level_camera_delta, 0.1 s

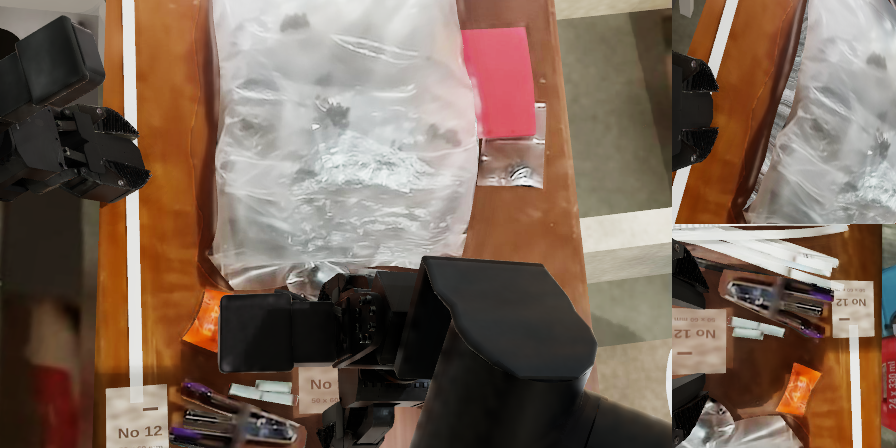R -7 912 126, -30 95 -1, -3 0 100, 59. L -175 900 308, 50 85 17, 32 -1 -95, 0. Camera 917, 0 96 27, 100 0 0

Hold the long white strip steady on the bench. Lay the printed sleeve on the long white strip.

R500500500500500500490 L499502499500500501500
